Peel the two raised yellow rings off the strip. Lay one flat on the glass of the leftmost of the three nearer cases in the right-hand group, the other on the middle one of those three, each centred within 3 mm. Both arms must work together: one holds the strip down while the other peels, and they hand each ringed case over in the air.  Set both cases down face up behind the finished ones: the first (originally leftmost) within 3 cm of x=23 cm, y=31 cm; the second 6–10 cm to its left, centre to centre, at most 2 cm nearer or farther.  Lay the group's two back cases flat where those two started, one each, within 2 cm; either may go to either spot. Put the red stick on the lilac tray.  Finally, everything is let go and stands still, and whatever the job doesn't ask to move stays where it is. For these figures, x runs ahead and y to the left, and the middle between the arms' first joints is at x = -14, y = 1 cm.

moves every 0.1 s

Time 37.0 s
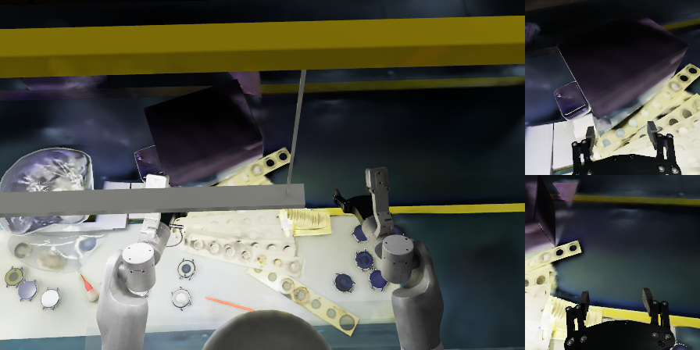C566 R555751353483557580598501520071e588743229 L446752351509557582599501489071e425744225

R497504492500494499481 L511506492500505500460
R493509485499488499481 L522513484500509500460
R496512483499488497487 L524517481500510500460
R497512483499488497500 L524517480500510500461
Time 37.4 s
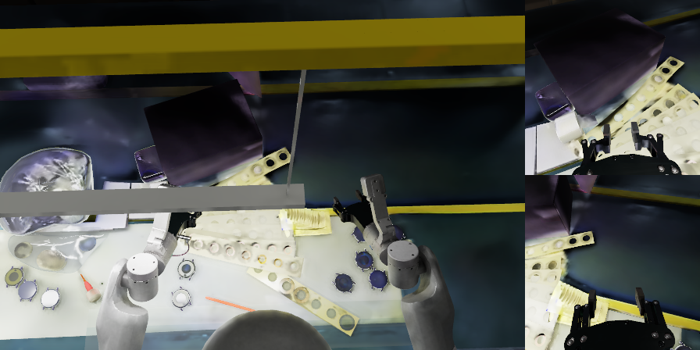C566 R551754348471558576594500535052e597738226 L454756345519556581597500478020e421741220

R495512482499486497500e538474494 L525517479499510501473
R497511483499487497500e535474497 L524516480499510501489e481487486
R497513482498487497500 L524515481500510500500e480486488
R495513481498487497500 L525517479500511500500
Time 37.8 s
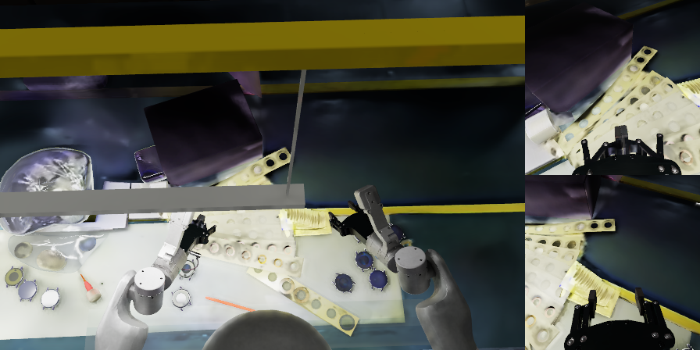C566 R548758341458560568585499553052e609729223 L464761337530556578593500464000e414736214

R496512484499488497500 L524517480499510500500
R495513483499487498500 L523518480499510501500
R495514482499486498500 L526517480500511500500
R496513483499488497500 L524517480499510500500
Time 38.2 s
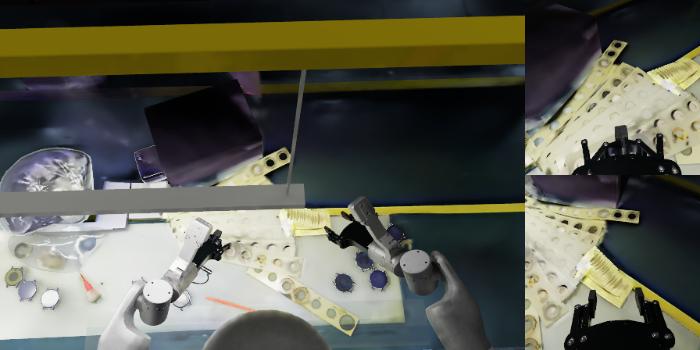C566 R545762334448561559573498568052e616721223 L474767329541555572587500450000e410733212

R496512483499488497500 L523517480499510500500
R494512481499486498500 L525517480500511500500
R495512483499487497500 L523517481500510500500
R495512483499487497500 L523517480499510500500
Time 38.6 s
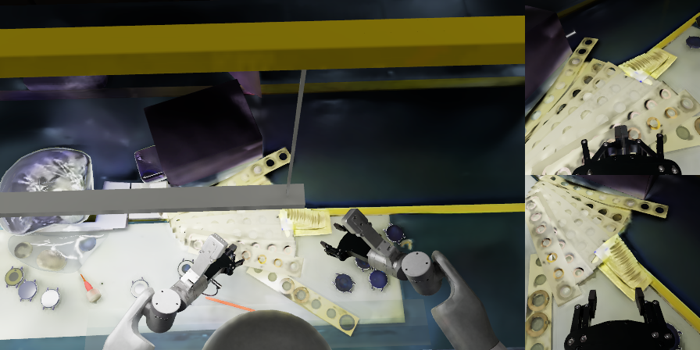C566 R542767326439564547559497581052e621715226 L484773321552555566579500438000e408731211

R494511483499486498500 L525517479499510501500
R496511485499488498500 L523515482500509501500
R495510485499488498500 L524514482501510500500
R494510483499486498500 L525516481500511500500
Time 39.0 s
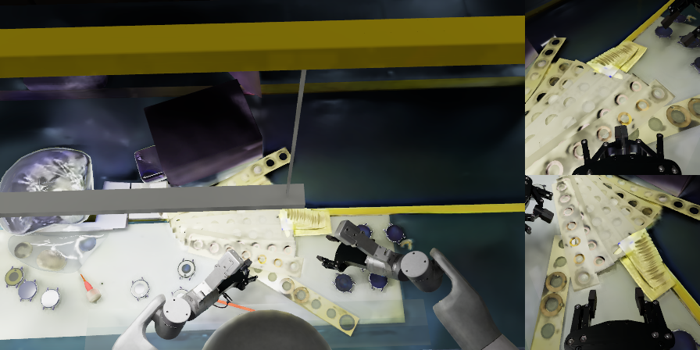C566 R538771319433566533542497591052e624712229 L494780313561555558569500427000e407731212

R495509486500487498500 L523515482500510500500
R495509486500488498500 L523514483500510500500
R493510484500487498500 L525516481500511500500
R494509485500487498500 L524514483500510499500
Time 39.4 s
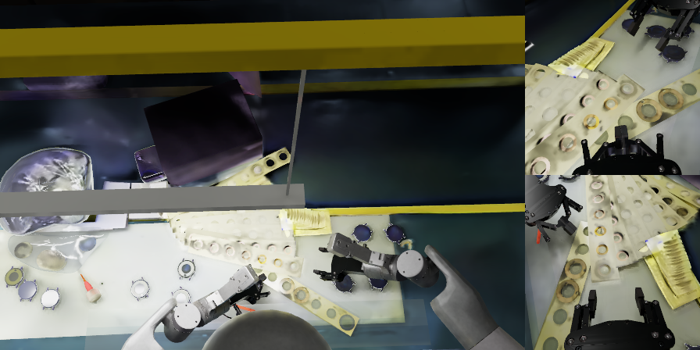C566 R535775312429568519524497597052e624711233 L503786305569555548557500418000e407732215

R493510483499485498500 L514507491500505499500
R492513479499482498500 L504501499
R494507489500489499500
R494506491500491499500
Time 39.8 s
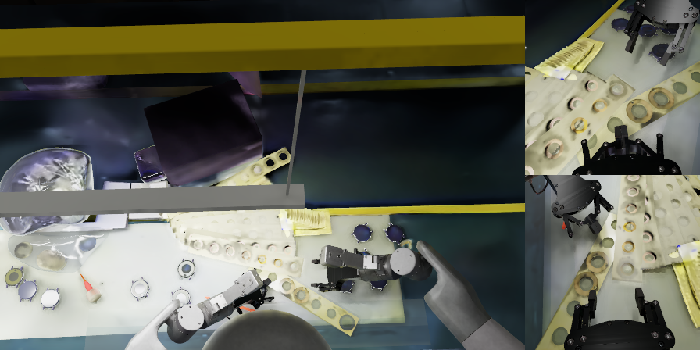C566 R533780305429570504504498600052e623713237 L505787303570555546555500416000e408732216

R493508486500488499500
R492508487500488500500
R496504494500494500500
R497503495500495499500
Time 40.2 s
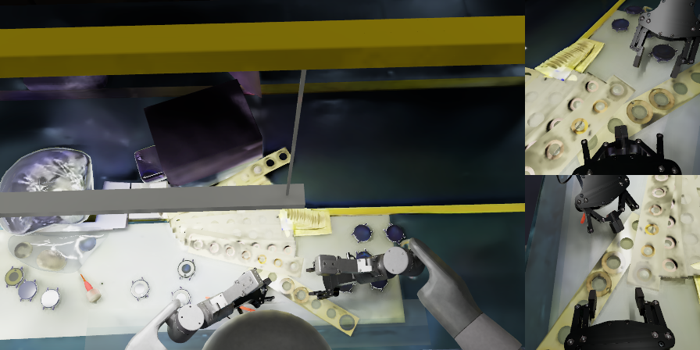C566 R531782300430571494491499600052e622715240 L505787303570554546555500416000e408732216

R497504493500494499500
R495504494500494500500
R496504494500495500500
R497503494500495500500
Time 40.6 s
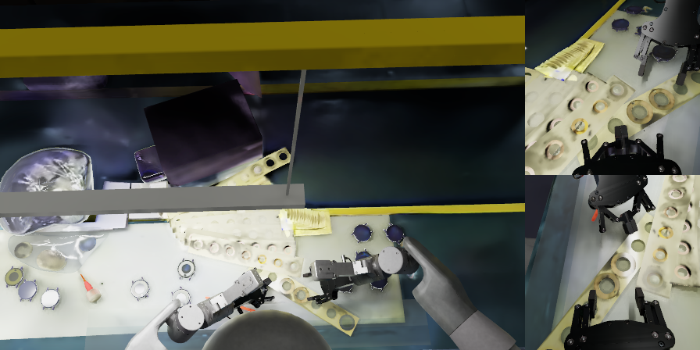C566 R529784297431571489483499599052e621716242 L505787304570554546555500416000e408732216

R497503494499495499500e500498509
R497503495500495499500e500497510
R500502499501497499500
hold
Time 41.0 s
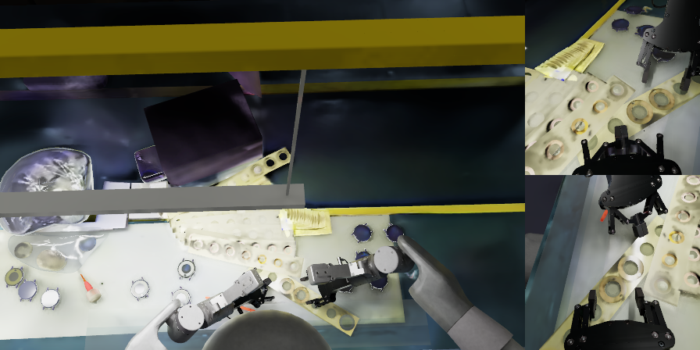C566 R528785295432572485478500597052e621716244 L505787304570554546555500416000e408732216

hold
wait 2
R495504497 L502506502
R491507495 L504511504
R489506495 L505511504
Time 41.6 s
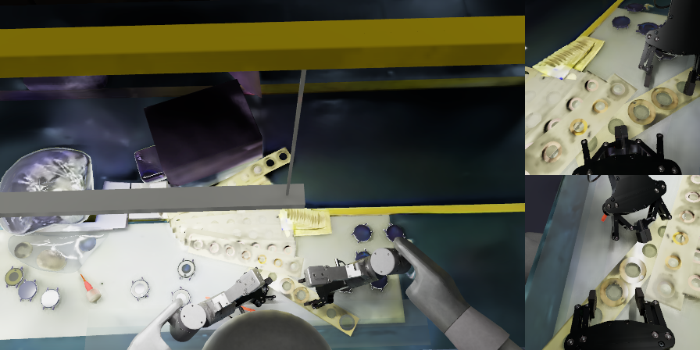C566 R526787294433572485477499597052e620717244 L506790305570554546555500416000e409734217

R492505496 L504508503
R494505497 L502506502
R495506498 L500507500
R496506499e499500504 L500506499
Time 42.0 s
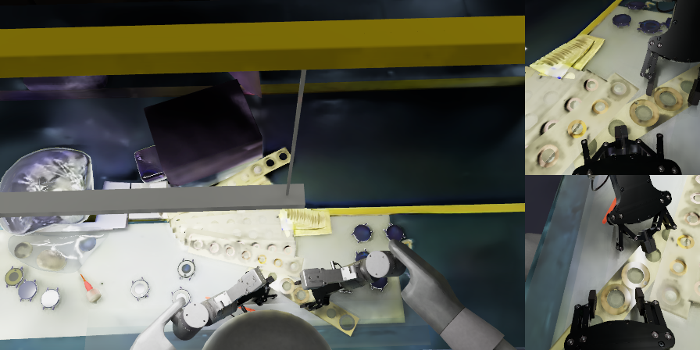C566 R524789293432572484477500597052e619719244 L507792305570554546555500416000e410735217

R497507499e500499504 L500505499
R500507501 L499504498
R500504501 L499504498
L498504498
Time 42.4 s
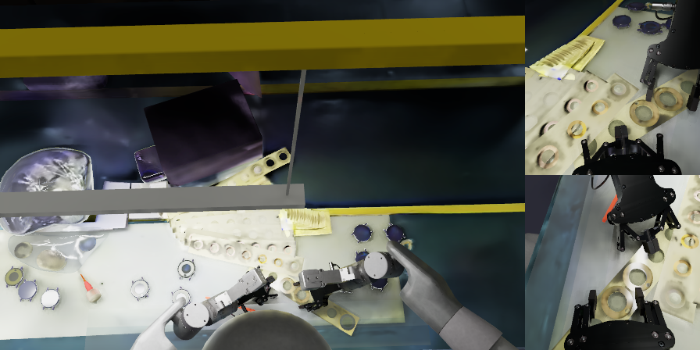C566 R524791293432572484477500597052e619719245 L508792306571553546555500416000e411735218

L498504498
L499504498
L499504498
R500501500500500500476 L499504498
R500501500500500500476 L499504498
R501502499499500500484 L499504498
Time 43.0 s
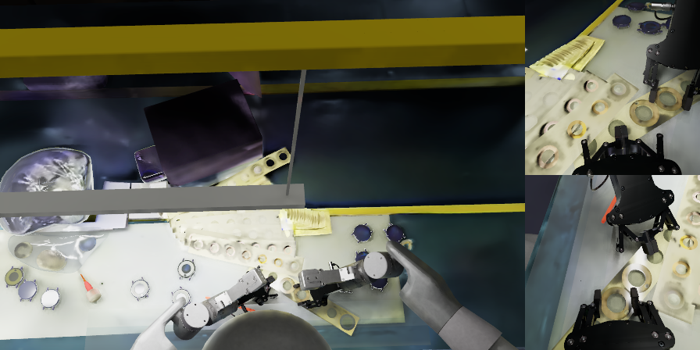C566 R523791294432572485477499597039e618719246 L508792306571553546555500416000e411735218

R501501500499500500490 L499504498
R501501500500500500490 L499504498
R501502499500500500490 L499504498
R501502499 L499504498
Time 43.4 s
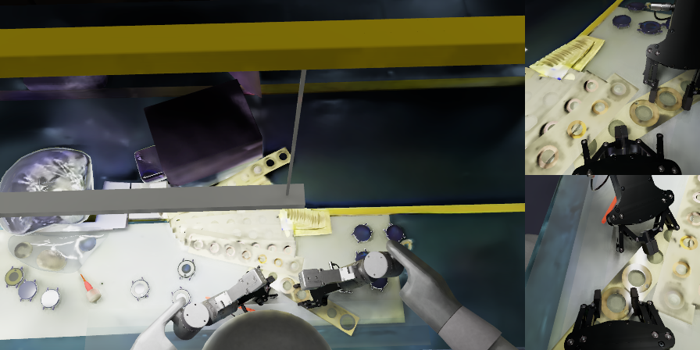C566 R523791294432571484477499597039e619719246 L508792306571553546555500416000e411735218

R501501500 L499504498
L499504498
L499504498
L499504498
L499504498
L499504498
L499504498
L499504498
L499504498
L499503498
L499503498
L499504498
R501498500 L499504498
R501494500 L499504498
R508485502 L499504498
R515477504500501500490 L499504498
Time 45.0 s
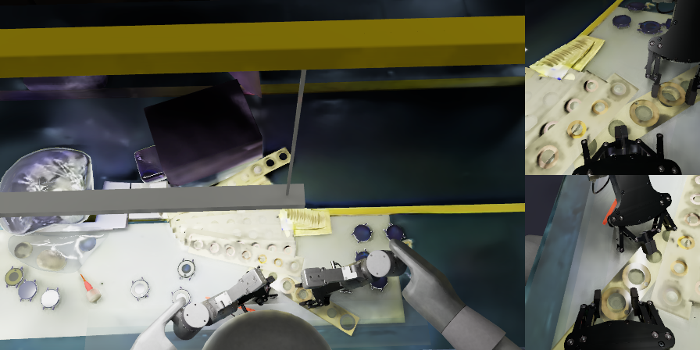C566 R525787294432571484478500597039e620716245 L508792306571553546555500416000e411735218

R525483508501507500490 L499504498
R531492509500513500490 L499504498
R536499507499516499490 L499503498
R535501507500516499490 L499504498
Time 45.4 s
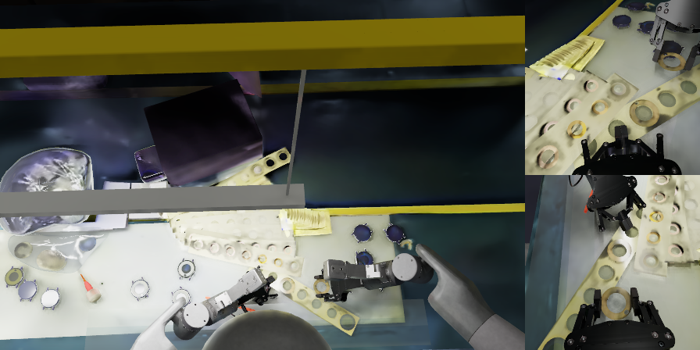C566 R537784298430571499498499600039e627706240 L508792306571553546555500416000e411735218

R522501501500509499490 L499504498
R519501500499506499490 L499504498
R519499504500508501490 L499504498
R521501505500508500490 L499504498
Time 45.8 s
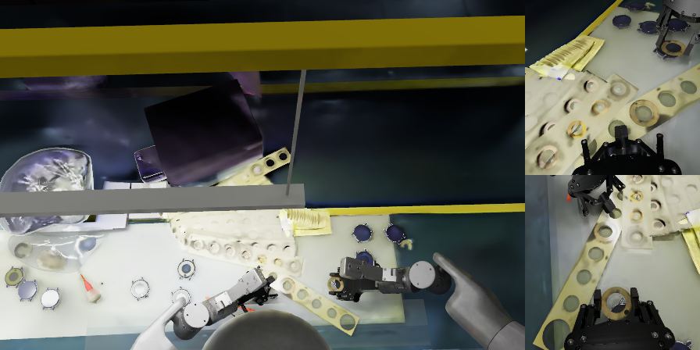C566 R546785300430571507510500599039e630697237 L508792306571553546555500416000e411735218

R514501501499504499490 L499504498
R510501502 L499504498
R509500504 L499504498
R508500503 L499504498
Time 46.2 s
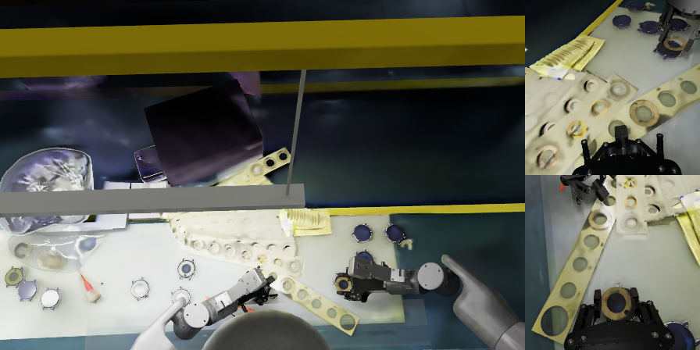C566 R551786300431572509513500599039e631694237 L508792306571553546555500416000e411735218

R507499503 L499504498
R506499503 L499504498
R506499503 L499504498
R505499503501501501490 L499503498
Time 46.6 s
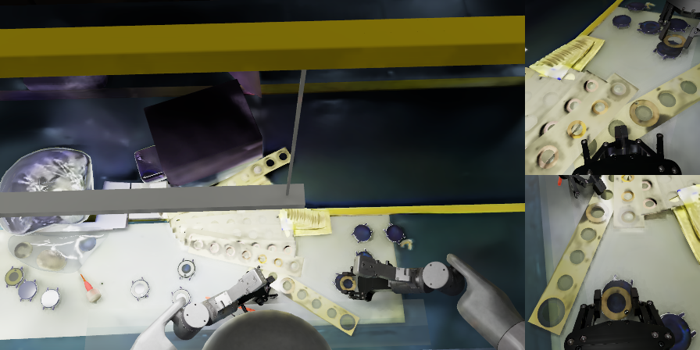C566 R554787301431572509513500599039e631694237 L508792306571553546555500416000e411735218

R505499503 L499504498
R502499501 L499504498
R500498501 L499504498
R498497501 L499504498
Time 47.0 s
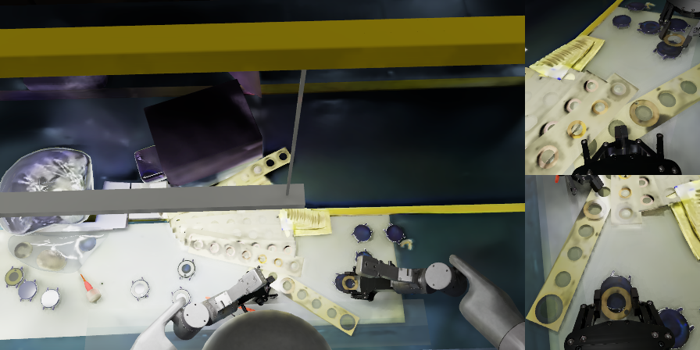C566 R555787301431572510514500599039e631693237 L508792306571553546555500416000e411735218

R498497501 L499504498
R498497501 L499504498
R498497501 L499504498
R498497500 L499504498
R499498500 L499504498
L499504498
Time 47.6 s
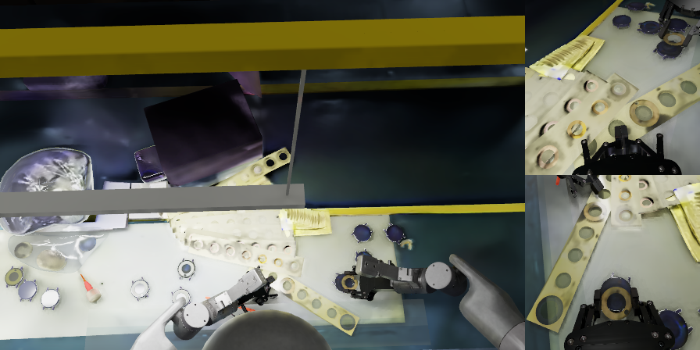C566 R555787301431572510514500599039e631693237 L508792306571553546555500416000e411735218

L499504498
L499504498
L499504498
L499504498
R497501501 L499504498
R494502501 L499504498
R492503501 L499504498
R492503500 L499504498
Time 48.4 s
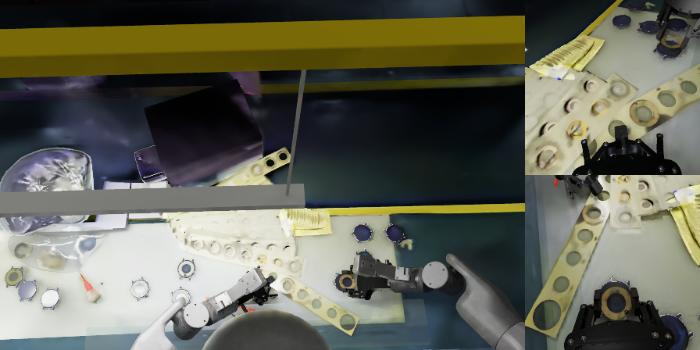C566 R553787302431572510514499599039e631695237 L508792306571553546555500416000e411735218

R495502500 L499504498
R496503500 L499504498
R497504500 L499504498
R498504500 L499504498
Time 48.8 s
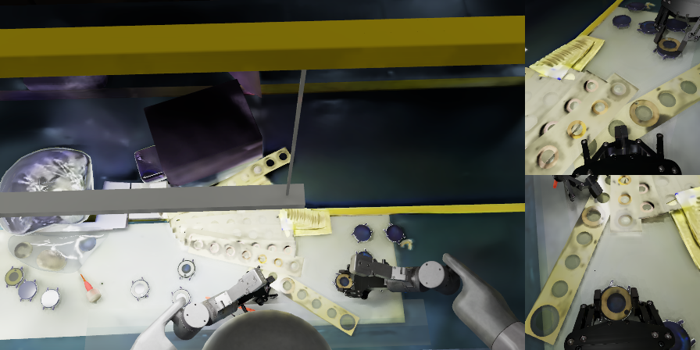C566 R551788303431571510513499599039e630697236 L508792306571553546555500416000e411735218

R500504499 L499504498
R500503499 L499504498
R500502499 L499504498
L499504498
L499504498
L499504498
L499504498
L499504498
L499504498
L499504498
L499504498
L499504498
L499504498
L499504498
L499504498
L499504498
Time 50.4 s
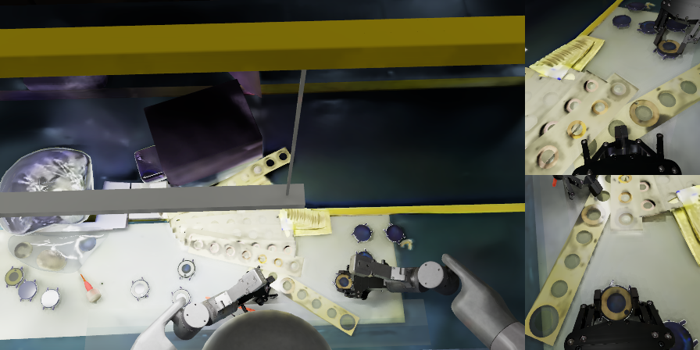C566 R551789302431572510514500599039e630698236 L508792306571553546555500416000e411735218

R500500500500500500514 L499504498
R500500500500500500514 L499504498
R500500500500500500510 L499504498
L499504498
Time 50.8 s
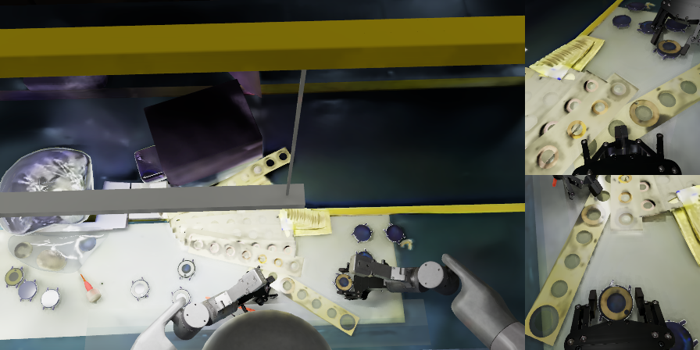C566 R551789302431572510514500599051e630698236 L508792306571553546555500416000e411735218

L499504498
L499504498
L499504498
R496492499500499500500 L499504498
R492484499500497500500 L499504498
R480487499500493500500 L499504498
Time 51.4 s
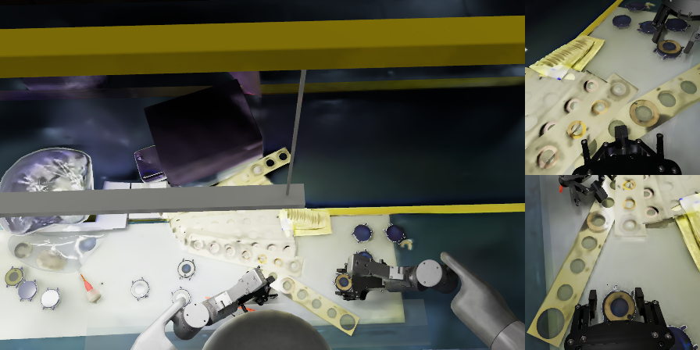C566 R549786301431572507510501599051e630698237 L508792306571553546555500416000e411735218

R469495499501490500500 L499504498
R461497499501490502500 L499504498
R461496500501491502500 L499504498
R462496501501490501500 L499504498
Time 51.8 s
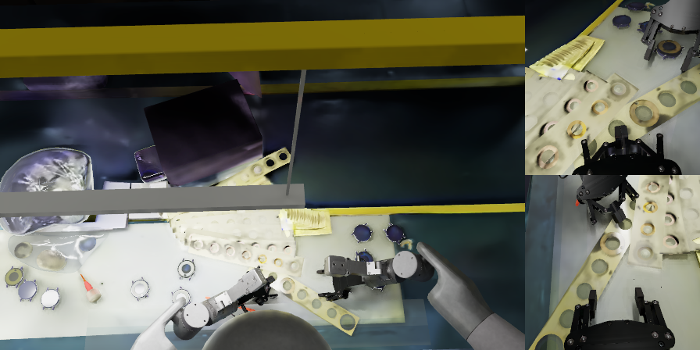C566 R536786300431573496495501600051e625709241 L508792306571553546555500416000e411735218

R465496500501491501500 L499504498
R477496503501495502500 L499504498
R482498501500495501500 L499504498
R483500500500495500500 L499504498
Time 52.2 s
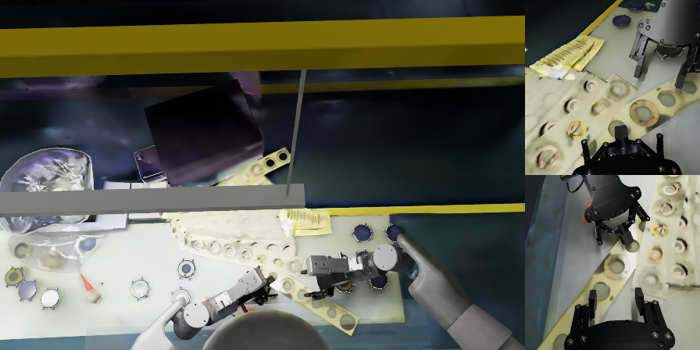C566 R527786300432572490486501599051e620716246 L508792306571553546555500416000e411735218

R481498500501495501500 L499504498
R486499500501496501500 L499504498
R489499500 L499504498
R491499500500498500500 L499504498
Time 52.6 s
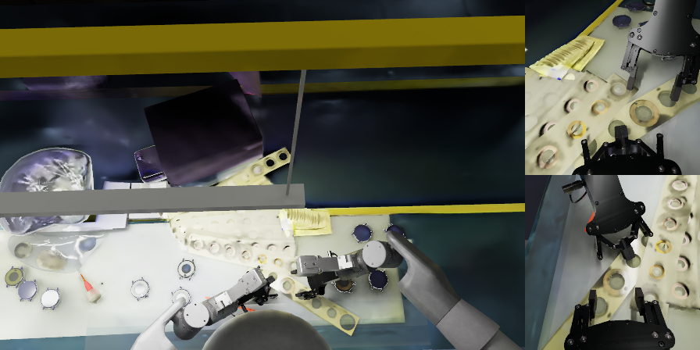C566 R521786300432572487481500598051e617720249 L508792306571553546555500416000e411735218

R491499500500497500500 L499504498
R491499501 L499504498
R492499500500498501500 L499504498
R494500499e499498509 L499504498
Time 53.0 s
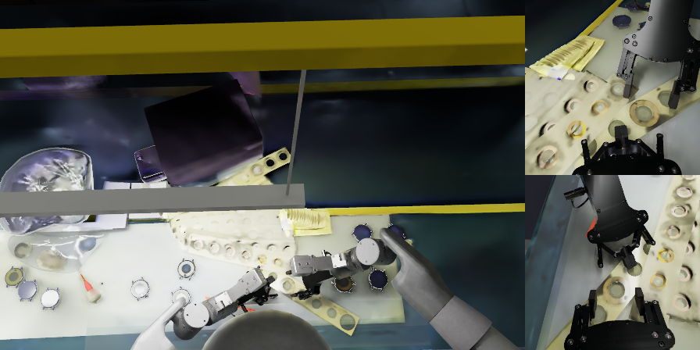C566 R518786300432571485478501598051e615721251 L508792306571553546555500416000e411735218

R496500500e501496507 L499504498
R500499502 L499504498
R501499502 L499504498
L499504498
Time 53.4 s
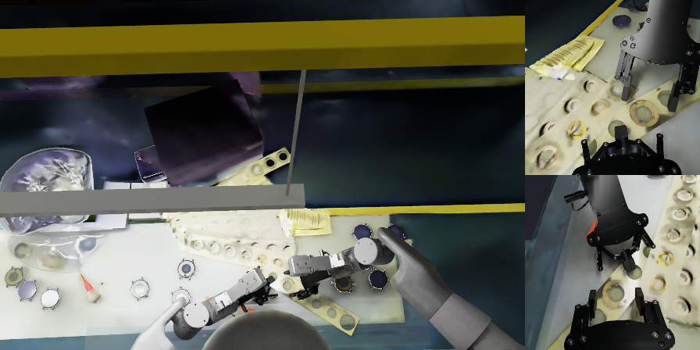C566 R517786300432571484478500598051e615721252 L508792306571553546555500416000e411735218

L499504498
L499504498
L499504498
L499504498
L499504498
L499504498
L499504498
L499504498
L499504498
R496504499 L499504498
R493507499 L499504498
R491507497 L499504498
R493505498 L499504498
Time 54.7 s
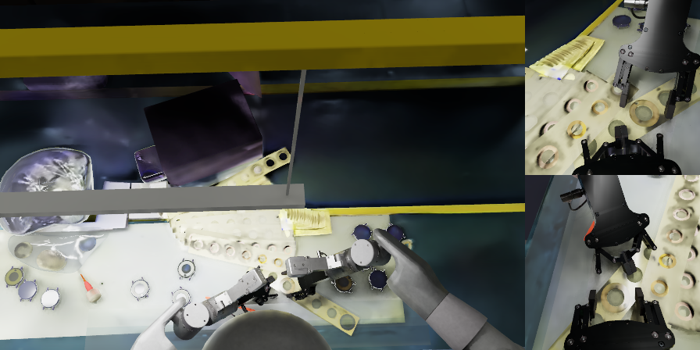C566 R515788300432571485478500598051e614722252 L508792306571553546555500416000e411735218

R496506499 L499504498
R497507499 L498504498
R498507499 L499504498
R498507499 L499504498
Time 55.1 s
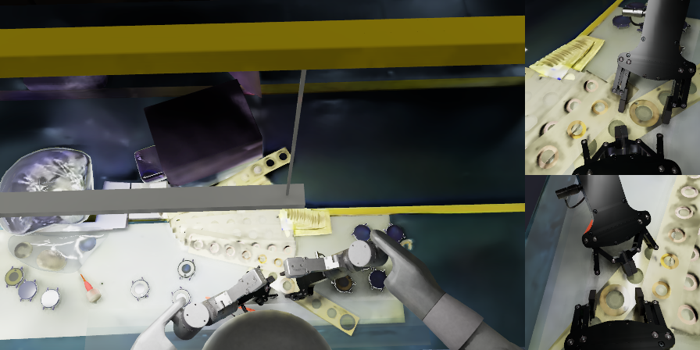C566 R515790300432571485478500598051e613723253 L508792306571553546555500416000e411735218

R499504498e500499504 L498504498
R499502498e501498504 L499504498
R501502498 L499504498
R501502498 L499504498
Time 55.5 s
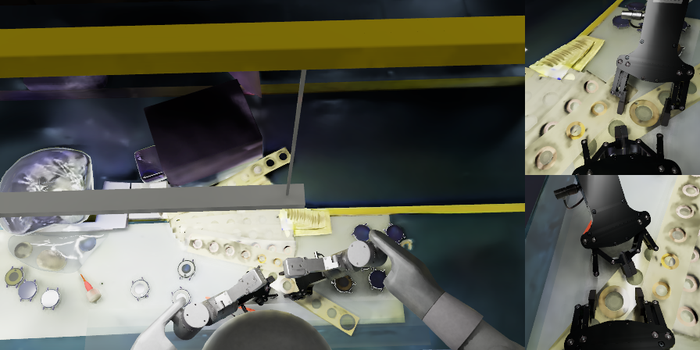C566 R514790300431571485478499598052e613723254 L508792306571553546555500416000e411735218

R501502498500499499476 L499504498
R501502498500499499476 L499504498
R501502498499499499484 L499504498
R501502500500500499490 L499504498
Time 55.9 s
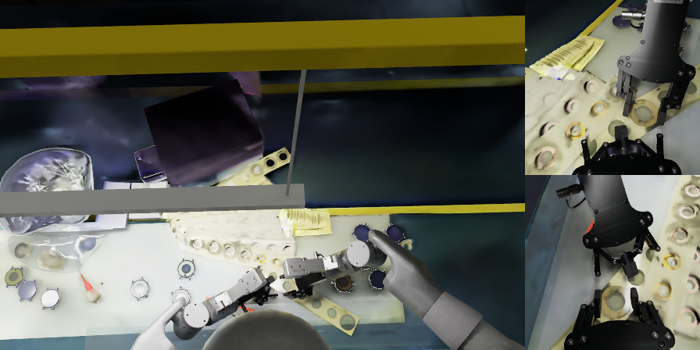C566 R514790299432571484477500597039e613723254 L508792306571553546555500416000e411735218

R501502500500500499490 L499504498
R501502500500500500490 L498504498
L498504498
L499503498
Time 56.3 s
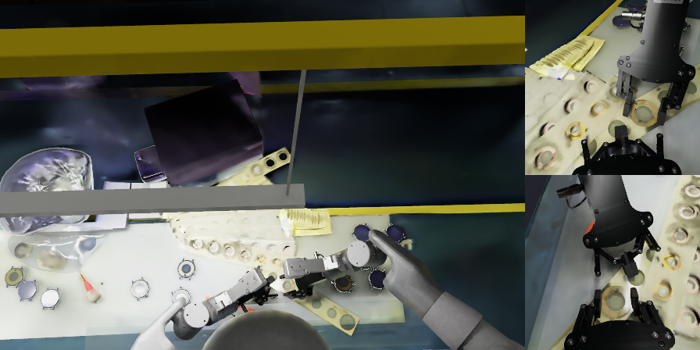C566 R514790299432571484477500597039e614722254 L508792306571553546555500416000e411735218

L499503498
L499504498
L499504498
L498504498
L499504498
L499504498
L498504498
L498503498
L499503498
L499504498
L499504498
R501498500 L499503498
R501494500 L498504498
R508485502500501499490 L499504498
R514477505 L499503498
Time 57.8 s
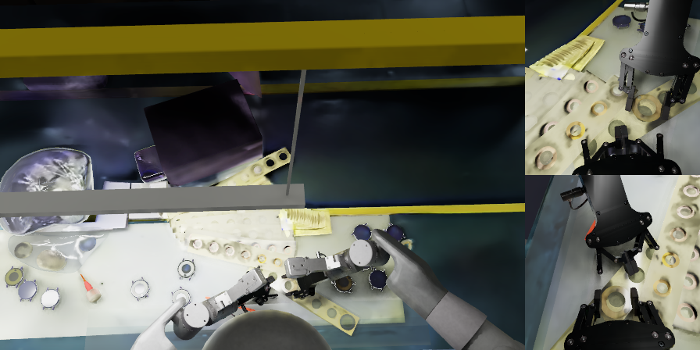C566 R516787299432572484478501598039e616720253 L508792306571553546555500416000e411735218

R524483510501507500490 L499503498
R531490513501513500490 L499504498
R536498510500516499490 L497493500499501501500
R536500510499517500490 L495482501499503501500
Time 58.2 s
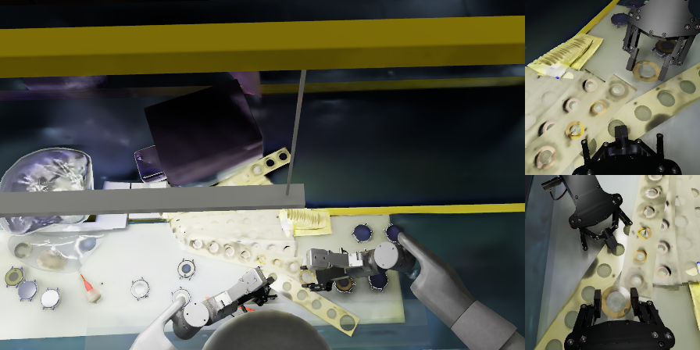C566 R529784305430571498497500600039e623712246 L507791305571555544554499416000e410734218

R524501504499510500490 L496482503
R524501505500510499490 L491481513503508499539
R527498510500514500490 L485482516502514499539
R523500506500510500490 L484486519503509501530
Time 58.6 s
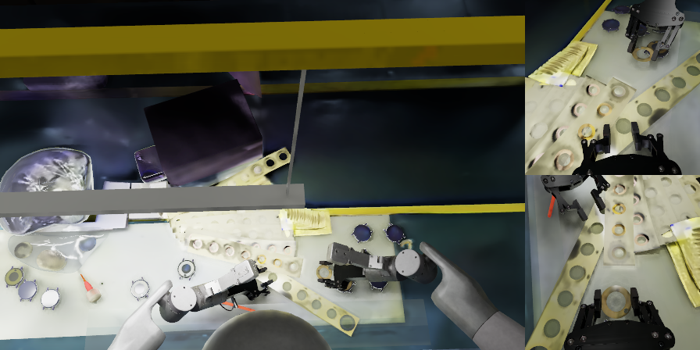C566 R539784308431572510515500599039e628703241 L503786308576555535542499409033e405732225

R523500505500510500490 L486486517502509500511
R528499509500514500490 L485483516501514499500
R522500505500510499490 L486486518503509500500
R522501504500510500490 L486485518503509500500
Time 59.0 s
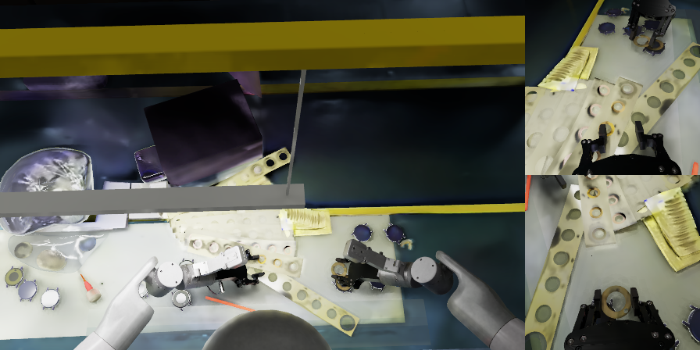C566 R549784310434572522532500595039e631695238 L498782312580555522527498404039e402730233

R527498509500514501490 L485483515501515499500
R523501505499510499490 L487486517503510500500
R520501504500507499490 L489487515503508500500
R519499508501508501490 L490488510501511499500
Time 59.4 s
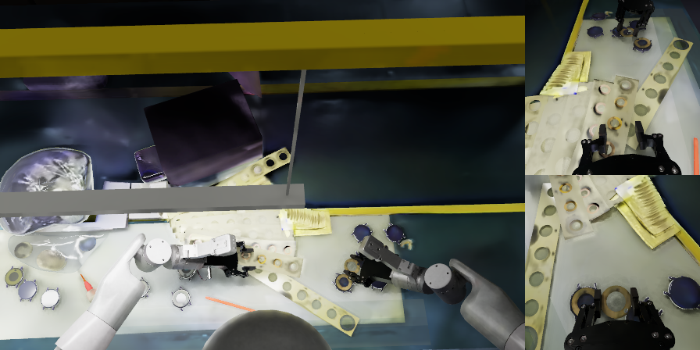C566 R558785313438572532546500589039e633687238 L493779316583555508511498401039e401728242

R521501507500508500490 L489486515502509500500
R513500504500505500490 L495489511502506499500
R509500504 L500492506502503499500
R508500505 L502495502
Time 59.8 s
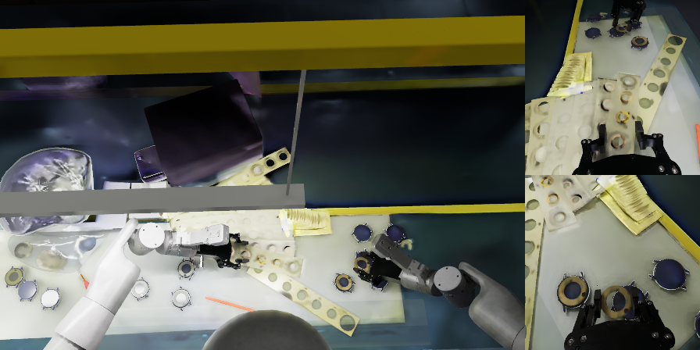C566 R565786314440572535551500586039e633684238 L490777320583555503505499400039e401727248

R508500505 L503495500
R506499505 L503495500
R505499505 L503496500e496494504
R504498505 L503496501e495494504
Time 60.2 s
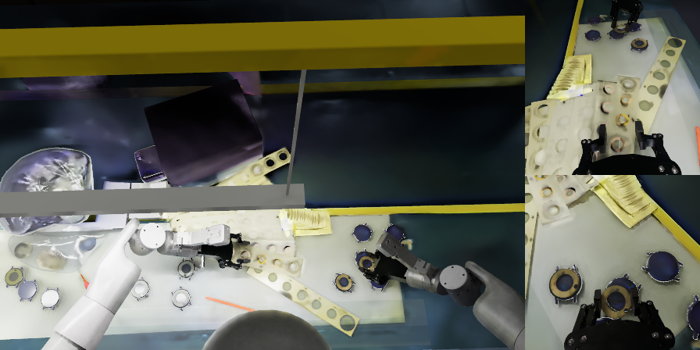C566 R568787315441572535551500586039e633684238 L491776320584555503504499400039e401726248

R504498505 L500498501
R503498504 L501498500
R501498504
R498497503
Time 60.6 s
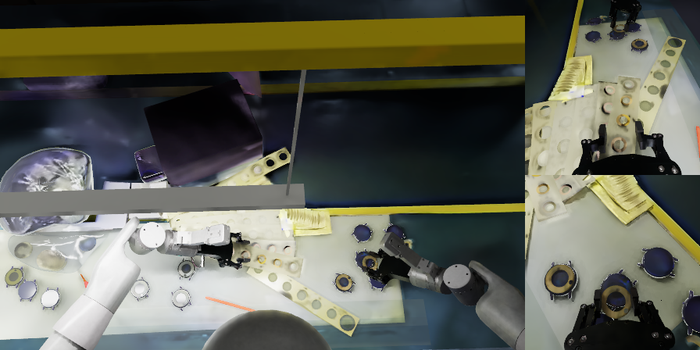C566 R570787316441572535551500586039e633684238 L491775320584555503504500400039e400725248

R497497502
R497497502
R497497502
R497497502
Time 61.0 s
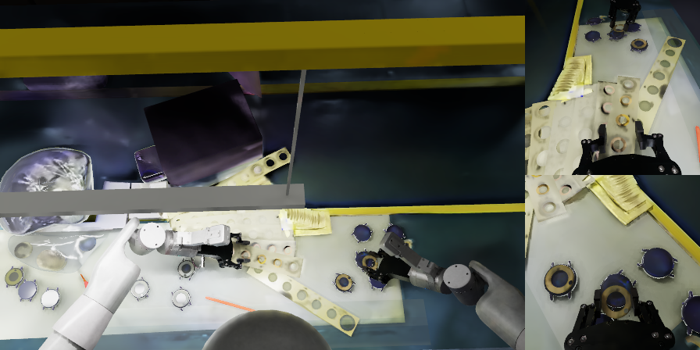C566 R570787316441572536551500586039e633684238 L491776320584555503504500400039e400725248

R497497502
R498498501
hold
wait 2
R497501502
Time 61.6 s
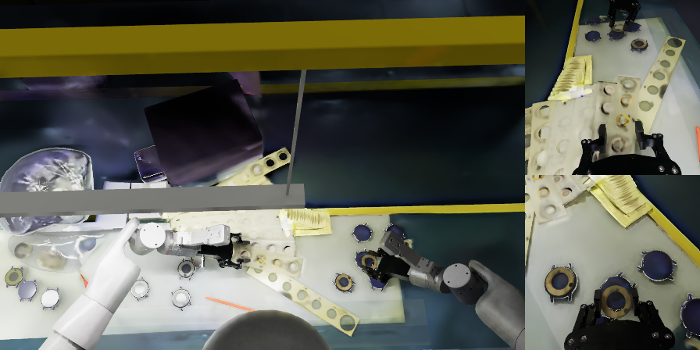C566 R569786316440572536551500586039e633684238 L491776320584555503504500400039e400725248

R495502504500501500490
R495503505
R496503505
R497504504
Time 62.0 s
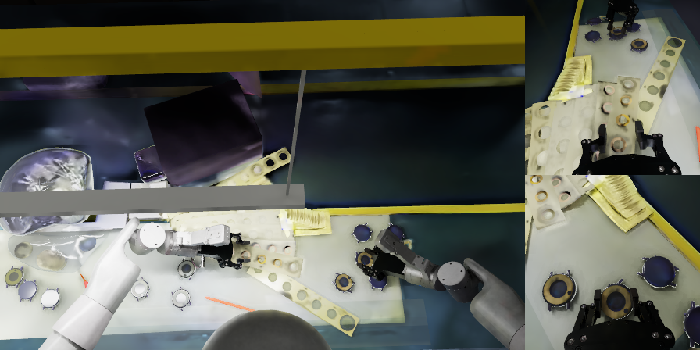C566 R567787318440571536552500586039e632688238 L491776320584555503504500400039e400725248

R499504502
R500504501
R502504500
R502504499
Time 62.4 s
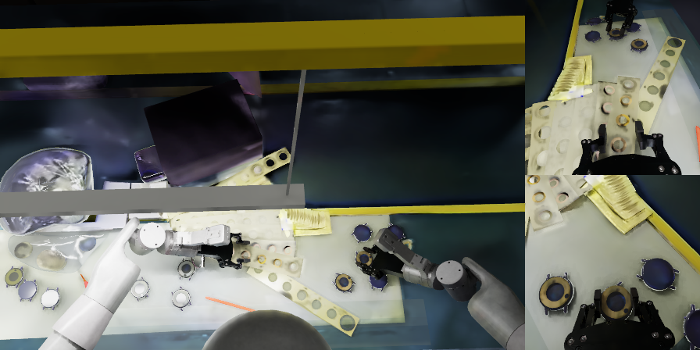C566 R567788319440571537552500585039e632690237 L491776320584555503504500400039e400725248

R502503498
R501502498
R501502499
R501502499
R501501499
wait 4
R500501500500500500518
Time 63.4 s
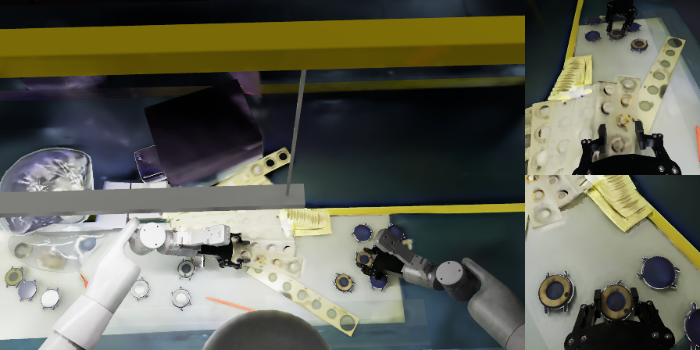C566 R567789318440572536552500585040e632690237 L491776320584555503504500400039e400725248

R500500500500500500518
R500500500500500500513
hold
hold
